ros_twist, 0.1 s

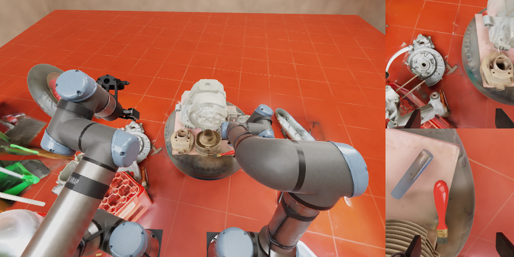R 484 -238 297, -9 34 -93, -96 -26 -1, 88. L 378 246 648, 48 2 -88, 1 -100 -1, 87. Camera -107 -43 1183, 64 3 -77, 4 -100 0

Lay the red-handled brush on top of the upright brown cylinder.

right_twist: {linear: {x: 0.000, y: 0.000, z: 0.000}, angular: {x: 0.00, y: 0.00, z: 0.00}}
right_gripper: {position: 0.088}
left_twist: {linear: {x: 0.000, y: 0.000, z: 0.000}, angular: {x: 0.00, y: 0.00, z: 0.00}}
left_gripper: {position: 0.087}
